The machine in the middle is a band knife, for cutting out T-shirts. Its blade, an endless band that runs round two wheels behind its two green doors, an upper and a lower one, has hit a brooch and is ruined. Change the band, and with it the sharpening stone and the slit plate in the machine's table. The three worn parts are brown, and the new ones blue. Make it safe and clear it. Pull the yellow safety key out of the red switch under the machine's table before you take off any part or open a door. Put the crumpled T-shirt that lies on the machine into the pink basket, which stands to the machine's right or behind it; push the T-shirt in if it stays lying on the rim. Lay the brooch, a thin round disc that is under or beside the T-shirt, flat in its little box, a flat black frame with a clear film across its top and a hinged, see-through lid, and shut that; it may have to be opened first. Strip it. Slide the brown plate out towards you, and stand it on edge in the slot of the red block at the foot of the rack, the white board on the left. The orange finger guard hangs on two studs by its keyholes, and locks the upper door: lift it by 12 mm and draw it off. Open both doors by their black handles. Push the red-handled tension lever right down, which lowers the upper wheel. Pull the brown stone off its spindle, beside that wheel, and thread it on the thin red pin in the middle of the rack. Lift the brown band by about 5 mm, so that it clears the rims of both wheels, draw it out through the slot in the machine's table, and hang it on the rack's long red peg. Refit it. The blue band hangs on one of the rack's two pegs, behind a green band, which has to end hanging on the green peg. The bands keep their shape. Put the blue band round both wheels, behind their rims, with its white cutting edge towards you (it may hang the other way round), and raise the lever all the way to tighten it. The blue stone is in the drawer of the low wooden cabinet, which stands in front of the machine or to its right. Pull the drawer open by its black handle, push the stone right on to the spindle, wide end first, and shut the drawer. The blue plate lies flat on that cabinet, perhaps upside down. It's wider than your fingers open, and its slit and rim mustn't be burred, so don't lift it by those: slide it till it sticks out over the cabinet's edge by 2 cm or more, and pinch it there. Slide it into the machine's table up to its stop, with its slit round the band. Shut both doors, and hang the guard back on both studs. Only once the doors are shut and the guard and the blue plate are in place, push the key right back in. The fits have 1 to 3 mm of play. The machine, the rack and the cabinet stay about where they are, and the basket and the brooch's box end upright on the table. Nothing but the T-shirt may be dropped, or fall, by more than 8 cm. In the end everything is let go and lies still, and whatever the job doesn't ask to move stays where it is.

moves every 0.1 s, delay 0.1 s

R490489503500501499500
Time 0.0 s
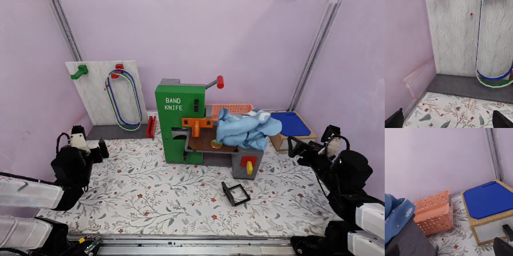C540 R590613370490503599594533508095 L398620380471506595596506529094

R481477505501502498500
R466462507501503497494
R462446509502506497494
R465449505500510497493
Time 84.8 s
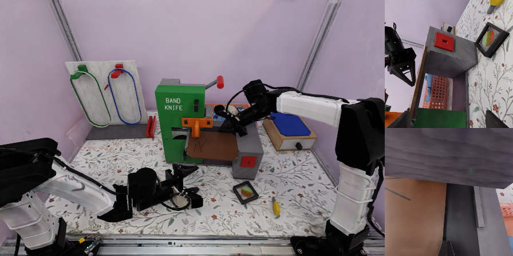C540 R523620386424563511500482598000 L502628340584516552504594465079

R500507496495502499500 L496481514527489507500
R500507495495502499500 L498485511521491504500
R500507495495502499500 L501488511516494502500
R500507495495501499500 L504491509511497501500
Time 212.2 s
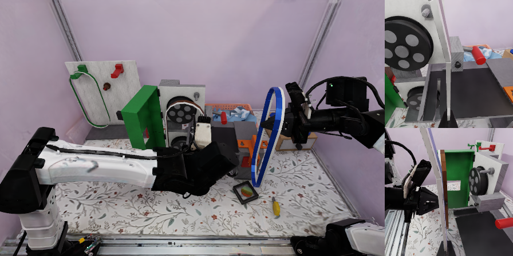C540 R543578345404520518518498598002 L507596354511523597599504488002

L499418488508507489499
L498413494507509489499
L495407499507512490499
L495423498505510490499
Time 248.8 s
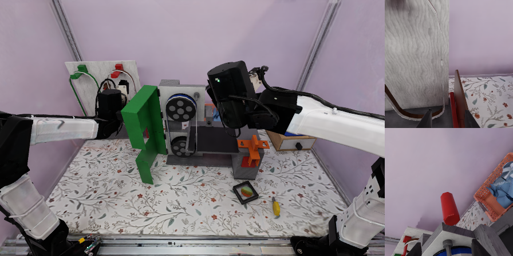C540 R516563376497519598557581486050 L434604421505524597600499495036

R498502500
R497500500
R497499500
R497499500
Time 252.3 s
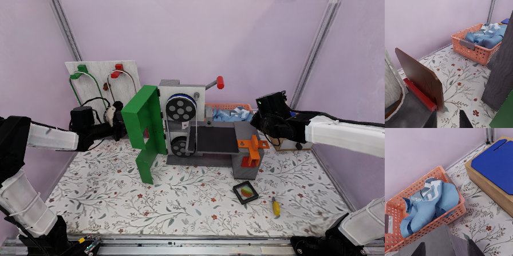C540 R562610395512550586586538466042 L435620403570525567568503427023

R525515504499493495500 L503527478496516500500
R523514503500491494500 L505528476495516501493
R521513502501489494500 L507528474494517501493
R529519501501489493500 L509530471494519501495
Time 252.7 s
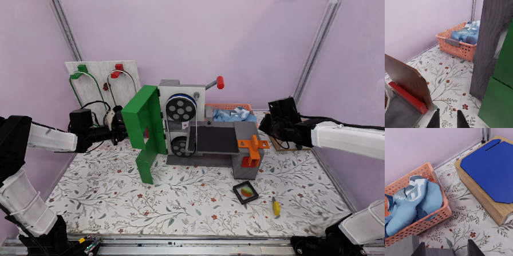C540 R571617396511553584590531469042 L437622398578524557558505419018

R525512502501492494500 L506528476493516500500
R522510501502490494500 L508527474493517501490
R521509499503488493500 L510525471493517501490
R529516496503487492500 L513523467494519502495
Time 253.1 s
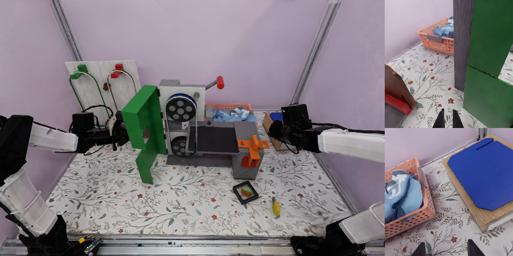C540 R580623396510555583592526471042 L440626393584526547547505412011

R525512497503490493500 L511518473495516501505
R522509497504488492500 L511513475496515500500
R519506496506486492500 L513508476496515499500
R527511492506486490500 L515505474496516498500
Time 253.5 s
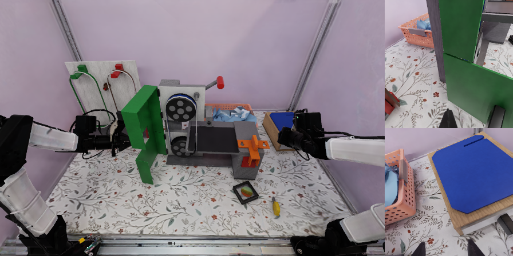C540 R591631394507556583596519479042 L442630385589530535535504407001

R523508493506489492500 L512503478496513497500
R520505492507487490500 L508503483496510497500
R518503492508485489500 L505502489496507497500
R525509487508485487500 L503501492497505497500
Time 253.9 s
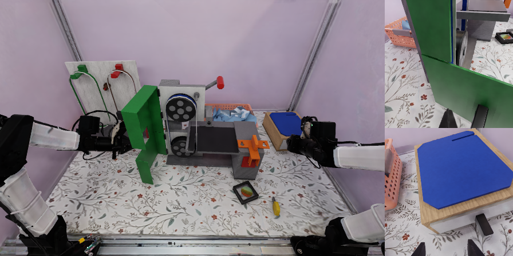C540 R601637391505555583598512486042 L444631381591531527527504404001

R521505490507488489500 L503501494497505497500
R518507495505487488500 L511500492497504497500
R517510501503486488500 L518501491497504497500
R512511501501488491500 L523502490497501497500
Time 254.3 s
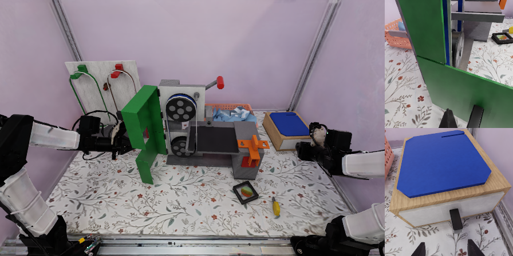C540 R610641387504552585600503493042 L445631380592530524524504403001

R507510499501492494500 L524503489497497497500
R495500501502492496500 L521505487496490497500
R492496502504493497500 L518501489498483498500
R493499501502495498500 L517495492501479498500
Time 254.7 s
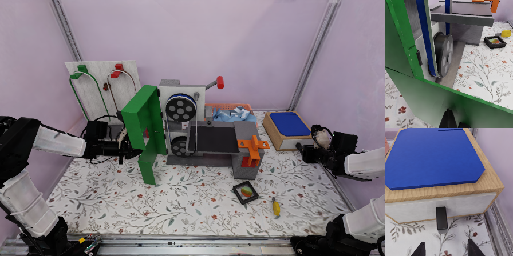C540 R615644387503553585600497498042 L453633374593529522524499403001

R494499500502496499500 L517492496503477497500
R495501499501497500500 L516492502503475496500
R496502499 L517492503503475495500
R497501499 L517491505503474495500
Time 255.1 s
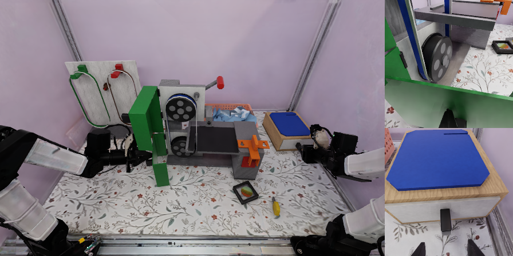C540 R614643387501551586600496501042 L460633369589529536538499407001

L515491507503473495500
L513491509503472495500
L512491511503472495500
L513491511504471494500
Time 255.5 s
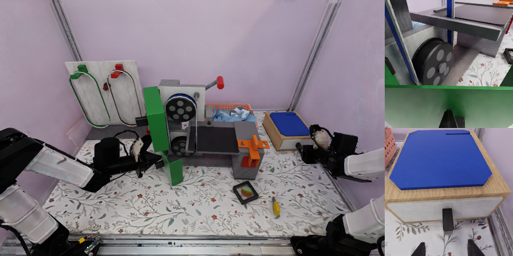C540 R613643387500551586600496502042 L468633367582528551553500415001

L514491512504471494500
L514493513504471494500
L513494516503470494500
L512491522504470493500
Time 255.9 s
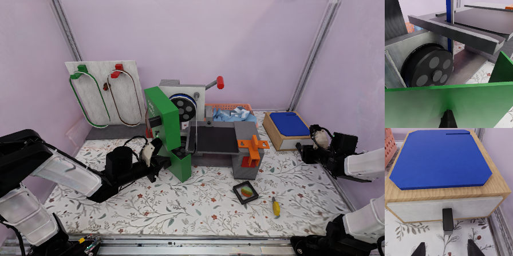C540 R613643387500551586600496502042 L477634366572526565567502425001

L511490526504470493500
L508490527504471493500
L505491526504472493500
L502491526503473494500
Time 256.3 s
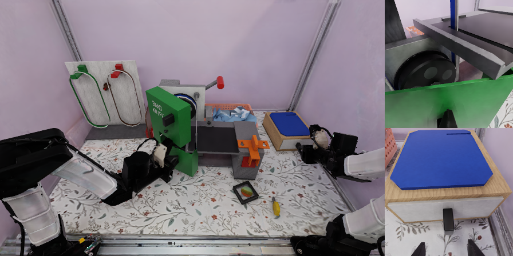C540 R613643387500551586600496502042 L484634369559523577579503439001

L500491525503475494500
L496492521503479494500
L494494520503481495500
L492496518502482496500
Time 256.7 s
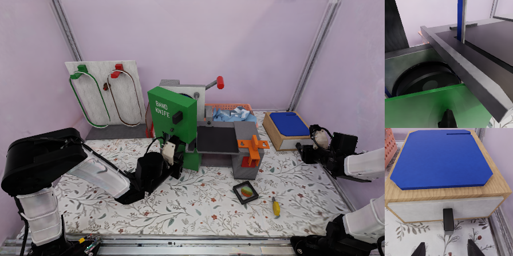C540 R613643387500551586600496502042 L488632373548520585587503450001

L493496519502482496500
L492497517501484496500
L490497517501486496500
L488499518501488496500
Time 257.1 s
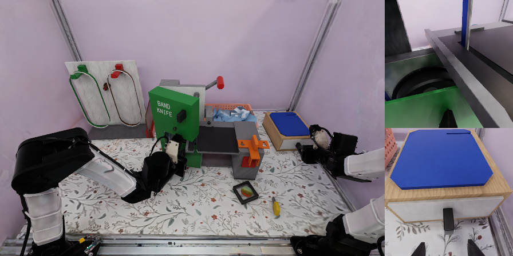C540 R613644387500551586600496502042 L490632375542519589590503457001

L487499518501489497500
L488499516501490497500
L487499514501491497500
L487499514501491497500
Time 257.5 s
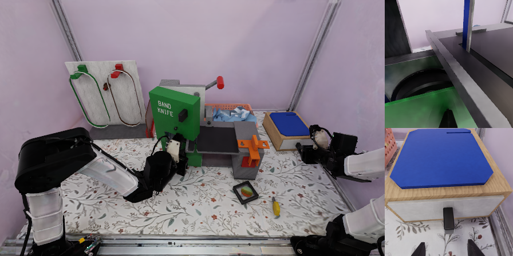C540 R613644387500551586600496502042 L490632376541519589591503458001

L487499514501491497500
L487499514501491497500
L487499514501491497500
L487499513501491497500
L488499510501492497500
L491498506501495498500
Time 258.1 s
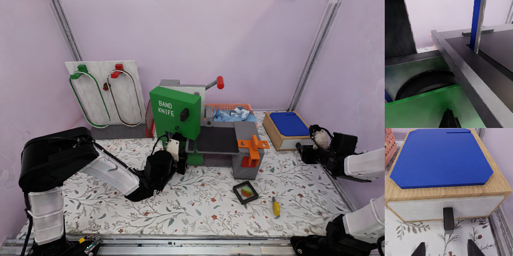C540 R613644387500551586600496502042 L489632378537518591592502462001

L494497504501496498500
L494497504501496499500
L494497504501496499500
L494497504501496499500
L494497504501496499500
L494497504501496499500
L494498504501496499500
L494498504501496499500
L494497504501496499500
L494497504501496499500
R500504507499500500500 L493497492501496499500
R500508514498499501500 L493497480501496499500
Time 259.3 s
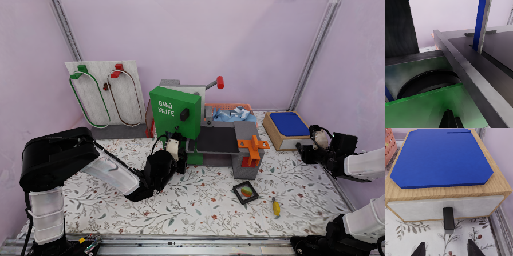C540 R613644387500551586600496502042 L489632378537518591593501462001

R500512520497499501500 L491497468501495499505
R503511525497499501500 L492498457500497499505
R504504525499499500495 L498495459495500493512
R505500523501500500495 L500491469491500487512
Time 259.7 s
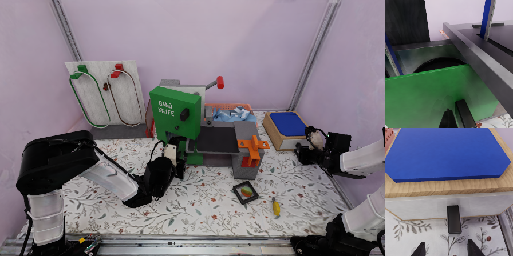C540 R612649390498556583600498504042 L486634373530518594595501469003

R505501520501500500495 L497504478487501481532
R504503519500500500500 L495522478486503479525
R504501516 L497530476485504478533
R503497514 L502528474486504477518
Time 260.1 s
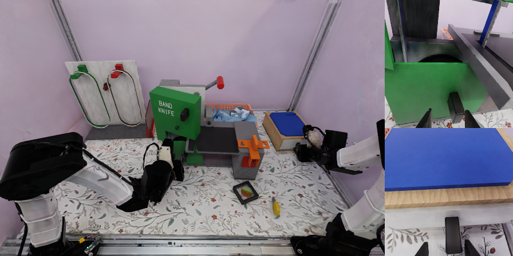C540 R612651393497558582600499505036 L484633369530520593595481473039

R503495511 L514511474486505475521
R503496510 L522496472486505474511
R504496510502500499495 L526482473485506475512
R504495510502500499495 L529468474483505475505
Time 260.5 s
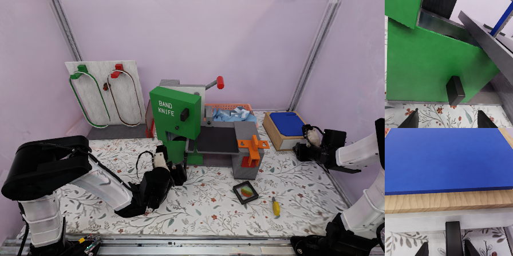C540 R612651394497558582600499505036 L485637365533523591588457479064

R503496508502500500494 L524467479488505481500
R502497505501500500494 L520464478487505483500
R502499502501500500494 L515472476486506487500
R502499501501500500494 L514477476486507491500
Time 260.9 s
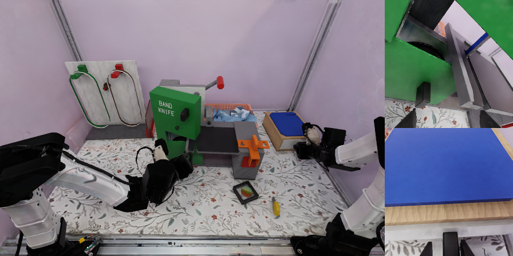C540 R613650396497557582600498505027 L490624363537523590575436485068

R501500500500500500494 L512467474486507489500
R501499500500500500494 L509464473486507489500
R501499500500500500494 L506464473486506490500
R501499500500500500494 L502463472485506490500
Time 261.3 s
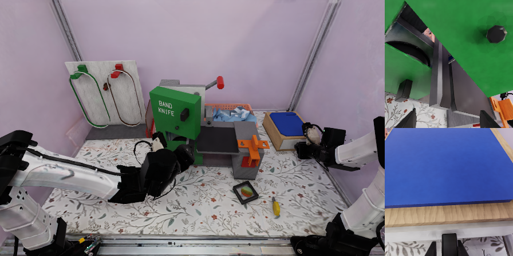C540 R613650396497557582600498505019 L492613361541526588565424492068

R500500500500500500494 L498464472485506490500
R498500500500499500494 L494466471485506491500
R498500500500499501495 L496479474488506495500
R498500500500499501495 L493479475488506494500
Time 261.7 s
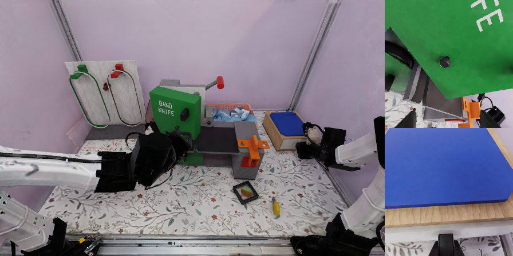C540 R614650396499557582600497504014 L491598358544528585552415501068

R498500500500499501495 L490479477487506494500
R498500499500499501507 L487474477486506492500
R498500499 L485462478486505487500
R498500500 L483459480486504485500
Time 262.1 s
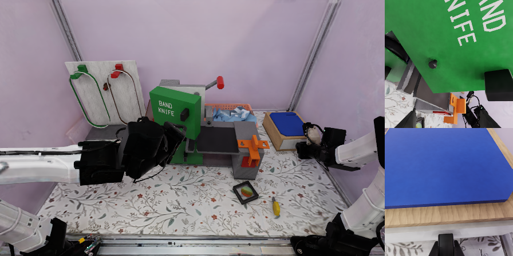C540 R614650396499557582600497504014 L488589355547531583543410509068

R498500500 L487473482487504489500
R498500500 L494482493487502488500
R498500500 L503488501487501486500
L512497510490502488500
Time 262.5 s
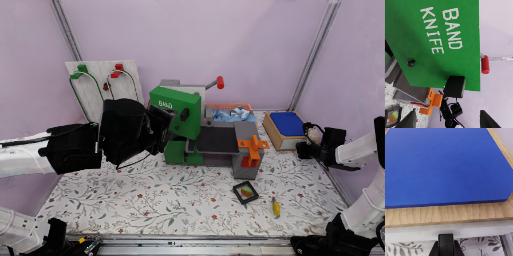C540 R614650396498557582600498504014 L484577353550530581528406517068

L519504513492503492500
L522511510495505497500
L523510506496507498500
L520504503498507498500
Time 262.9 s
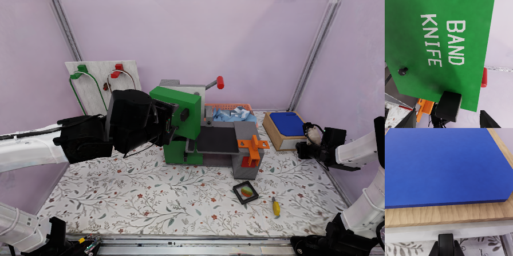C540 R614650396498557582600498504014 L485577360549531582518405526068

L518499501500507498500
L517498500500507498500
L515499497500507499500
L514500497500507500500
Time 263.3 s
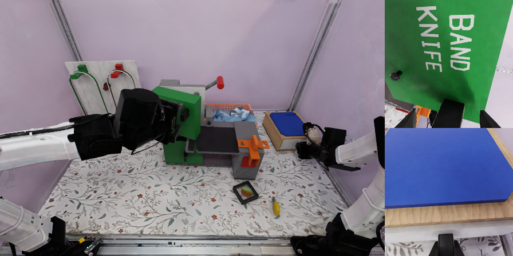C540 R614650396498557582600498504014 L488578364550531581516405527068

L513500497500507500500
L514501498500507500500
L514502498500507501500
L513501496501507501500
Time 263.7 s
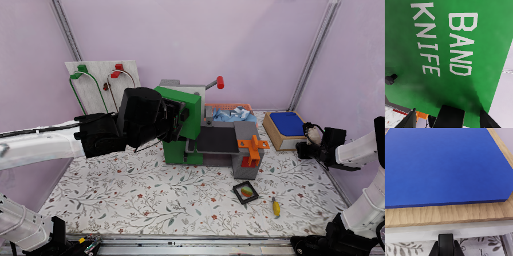C540 R614650396498557582600498504014 L490579366550531581515405527068

L511500494501507501500
L509500492501507501500
L509500492501506502500
L509501492501506502495
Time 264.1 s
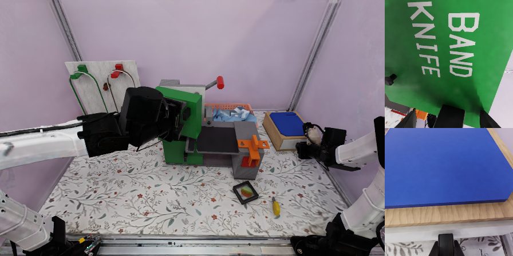C540 R614650396498557582600498504014 L490579367551531581515405527068

L509501492501506502495
L508501492501506502494
L506501493500505501494
L504501495500503501494
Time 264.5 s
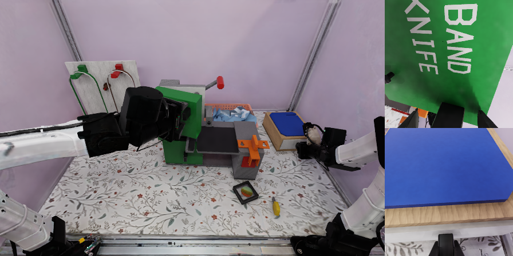C540 R614650396498557582600498504014 L491579367552531580516405526063

L502501496500502501494
L501501497500501501494
L500501498500500500494
L500501498500500500494
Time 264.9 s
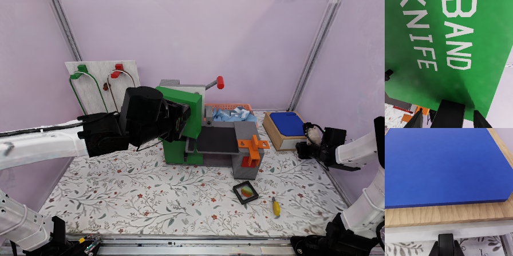C540 R614650396498557582600498504014 L492579366554531578517405526053

L500501498500500500494
L499501499499500500494
L499501500500500500494
L498501500500499500494
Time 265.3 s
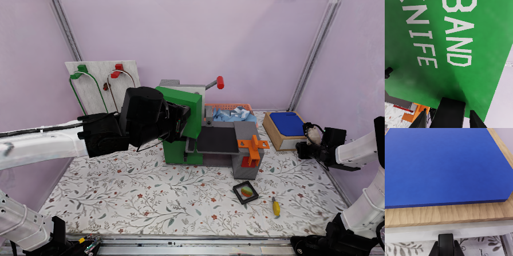C540 R614650396498557582600498504014 L493579365554531578518405525046

L499501500499499500494
L499501500499499500494
L498501500500499500494
L499501500500499500494
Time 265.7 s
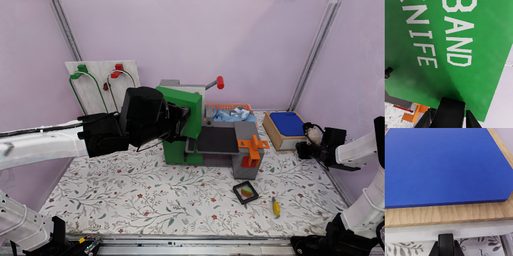C540 R614650396498557582600498504014 L493579365554531578518405525038

L499501500500499500494
L499501500500499500494
L499501501500499500494
L499501500500499500495
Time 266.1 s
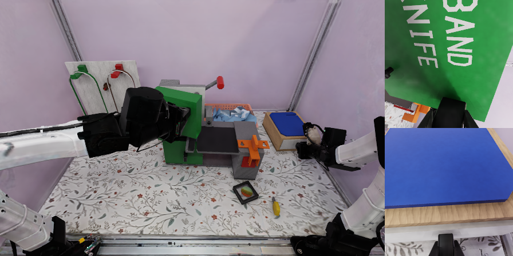C540 R614650396498557582600498504014 L493579365554531578518405525033

L499501501500499500507
L499501500
L499501501
L499501501
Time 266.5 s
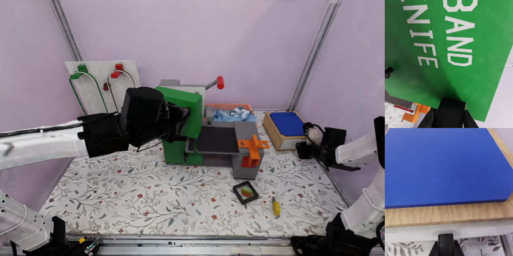C540 R614650396498557582600498504014 L493579365554531578518405525033

hold
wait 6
R501500495 L493500496499504500500
R502500490499500499500 L487501491499507501500
R502500482 L474501484498514502500
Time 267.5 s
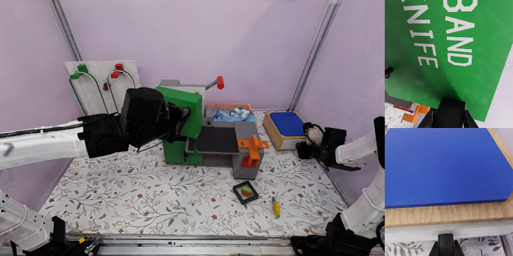C540 R614650396498557582600498504014 L492579365555530578517405525033

R502501473 L465501477497521503500
R502501474 L471501481497518504500
R502501472 L467502483497519505500
R502501472 L465502486497520505500
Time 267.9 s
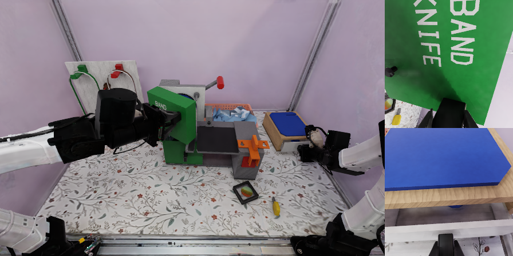C540 R614650392497557582600499504014 L485579360564531570521405523033

R502501473 L467502488498519505500
R502501470 L460502490498521506500
R502501470 L457502493498521506500
R502501473 L462502495498519505500
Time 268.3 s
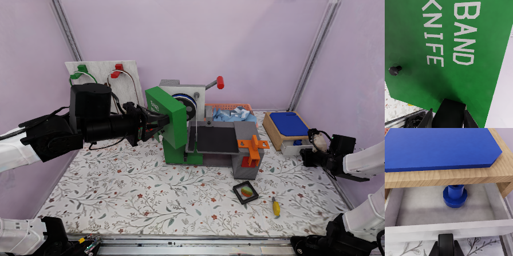C540 R614650386497557582600499504014 L475579357576535555528406521034

R502501472 L459502499499519505500
R502501472 L457502503499520505500
R502501474 L462502504498518505500
R502502474499500498500 L463502508498517505500
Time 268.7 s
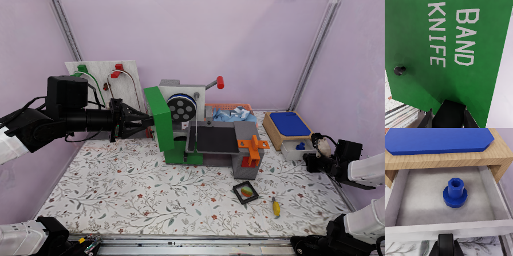C540 R614650379497557582600499504014 L463579356584537539534407515034

R502502477 L470502509497516505500
R502502478 L471502510497515504500
R502502479 L473502510498512504500
R502502485 L476502511499509504500
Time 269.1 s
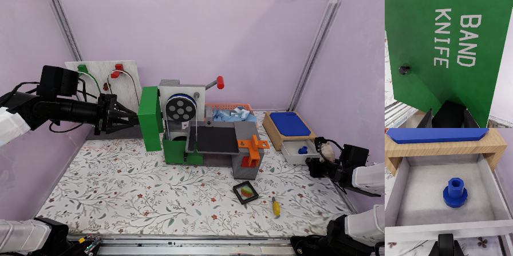C540 R614650373497558582600499504014 L455579358589540523539408510034

R502501489 L479502511499506504500
R502501493 L481502511499504503500
R502501493 L483502511499503503500
R501501493 L483502511499502503500
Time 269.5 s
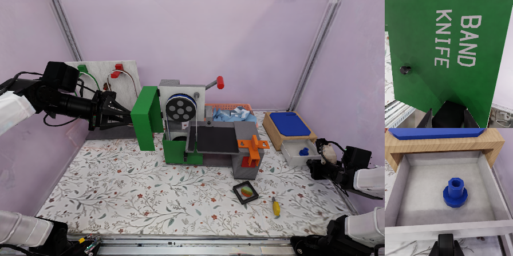C540 R614650372497558582600499504014 L451579360590541515541409506034

R502501493 L483502511498501503500
R502501494 L483502512498501503500
R501501497 L485502511498500503500
R501501499 L487502509498498503500
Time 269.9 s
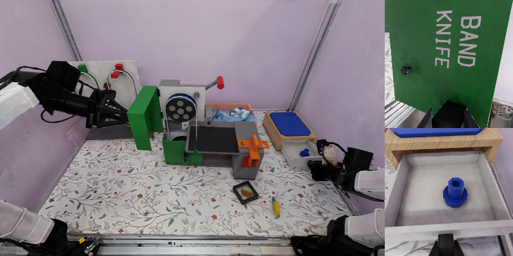C540 R614650370497558582600499504014 L449579361590542510541409503035

L489502508498497503500
L490502508498496503500
L490502508498496503500
L490502508498496503500
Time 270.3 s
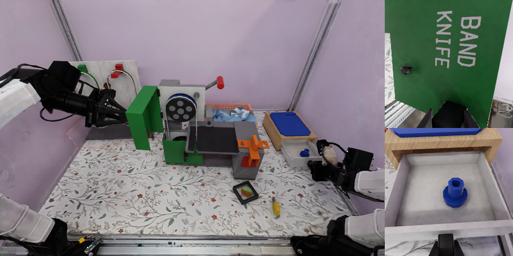C540 R614650370497558582600499504014 L448579362590542509542409502035

L491502507498496502500
L493502506497496502500
L496502504497497501500
L499502502497498501500
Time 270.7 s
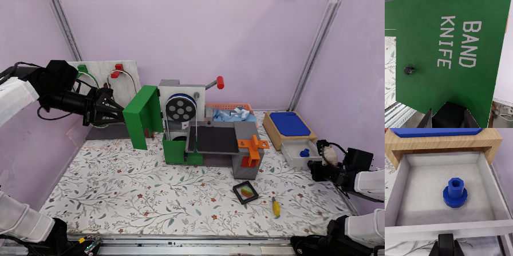C540 R614650370497557582600499504014 L446579363590543511543410503035

hold
hold
hold
hold
